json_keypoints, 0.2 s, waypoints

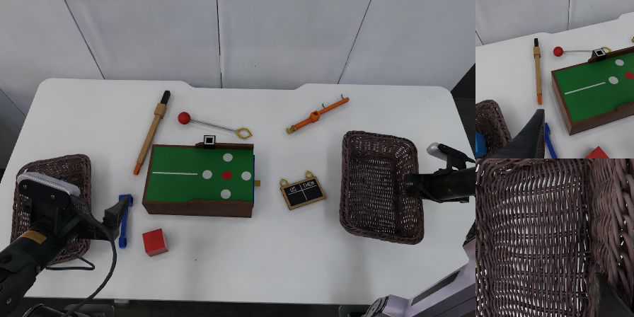R 307 -467 107, 24 26 -93, -20 -93 -31, 13. L 216 236 315, 80 -26 -54, -31 -95 -1, 99. Camera -20 -15 884, 48 -1 -88, -1 -100 1
{"right": {"points": [278.4, -498.2, 219.0, 310.6, -451.3, 112.0, 303.9, -482.1, 101.6]}, "left": {"points": [119.7, 266.5, 379.6, 197.5, 179.2, 314.1, 234.7, 292.4, 315.9]}}

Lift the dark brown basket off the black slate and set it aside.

{"right": {"points": [253.7, -546.8, 198.1, 288.8, -507.9, 89.7, 283.9, -526.2, 83.4]}, "left": {"points": [122.9, 263.5, 382.4, 200.6, 175.1, 318.3, 238.7, 288.1, 319.6]}}
